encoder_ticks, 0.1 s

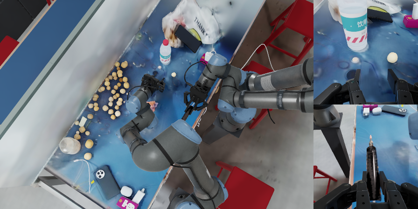R joints -76 -63 -158 -31 137 -67, 231 -156 152, 2 76 -65, 100 -3 0, 24. L joints -112 -130 -109 -3 40 54, 477 -270 57, 0 -82 -57, -100 0 0, 48. Camera 199 181 1413, 15 -22 -96, -86 -51 -2
1188,1335,251,1693,3607,1291,24,775,570,812,2009,2505,2667,48

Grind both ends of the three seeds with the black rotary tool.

1188,1335,251,1693,3607,1291,0,699,547,845,2004,2512,2659,48
